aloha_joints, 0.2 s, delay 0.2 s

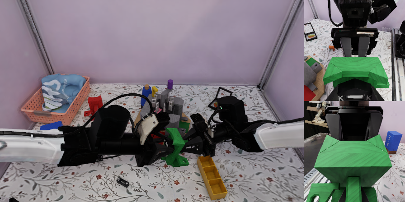R joints 37 94 44 26 -72 -22, 195 -61 186, -30 94 -13, 95 31 -1, 14. L joints -63 85 53 8 8 2, 182 -20 212, 27 -88 -38, -95 -30 1, 44. Camera -171 12 679, 76 2 -65, 2 -100 0
[-1.093, 1.489, 0.922, 0.146, 0.142, 0.037, 0.46, 0.645, 1.640, 0.767, 0.446, -1.248, -0.376, 0.15]

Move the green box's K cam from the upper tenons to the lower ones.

[-1.070, 1.316, 0.829, 0.070, 0.174, 0.052, 0.00, 0.646, 1.640, 0.767, 0.450, -1.250, -0.376, 0.00]
